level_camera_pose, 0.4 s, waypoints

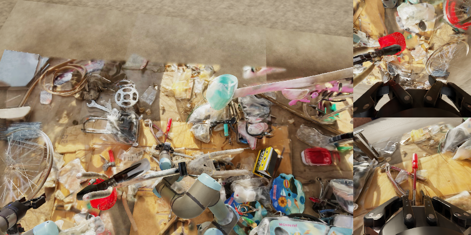R -92 1575 407, -6 77 63, 96 21 -16, 36. L -656 1047 22, -5 89 45, -99 2 -16, 87. Camera 1615, 0 93 37, 100 0 0
R477894352494577563596521484036 L336762256495589545401502484087

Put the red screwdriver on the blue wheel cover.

R477893352493577563596522484000
